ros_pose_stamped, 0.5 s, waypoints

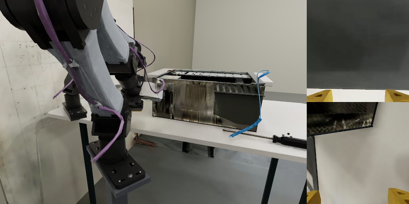R 191 -35 95, 56 51 -65, -42 -50 -76, 54. L 349 340 45, -18 -14 -97, 63 -78 -1, 40. Camera -134 -599 289, 54 78 -30, 82 -57 0
right_pose: {position: {x: 0.1913, y: -0.0347, z: 0.0952}, orientation: {x: -0.846, y: 0.331, z: -0.184, w: 0.375}}
right_gripper: {position: 0.0536}
left_pose: {position: {x: 0.3489, y: 0.3396, z: 0.0452}, orientation: {x: 0.937, y: 0.330, z: -0.110, w: 0.035}}
left_gripper: {position: 0.0402}

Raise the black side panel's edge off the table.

right_pose: {position: {x: 0.2014, y: -0.0271, z: 0.1092}, orientation: {x: -0.826, y: 0.338, z: -0.198, w: 0.406}}
right_gripper: {position: 0.0543}
left_pose: {position: {x: 0.4140, y: 0.4161, z: 0.0452}, orientation: {x: 0.954, y: 0.300, z: 0.012, w: 0.003}}
left_gripper: {position: 0.0224}
